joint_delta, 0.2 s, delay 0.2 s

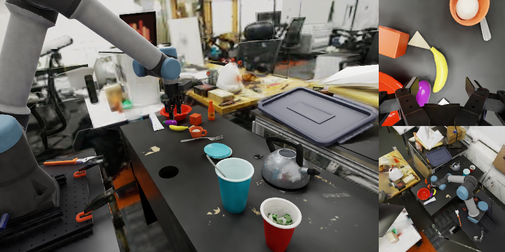R joints -171 -59 101 -132 -90 61, 586 224 86, 0 0 -100, -79 -61 0, 70. Camera 206 -642 462, 42 80 -43, 87 -49 -9

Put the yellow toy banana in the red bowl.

R502504499499501505499
